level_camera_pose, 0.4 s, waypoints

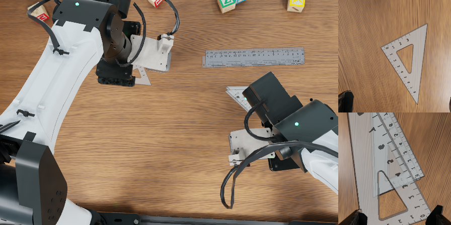R 128 781 43, 3 100 -1, -13 1 99, 55. L -168 759 208, 1 100 3, -11 3 -99, 75. Camera 851, -11 99 13, 99 11 0
R532695261503600499487501599055 L458690302501600503489503401075

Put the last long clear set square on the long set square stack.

R532694261502600500487500599052 L459692302500600500487500401075
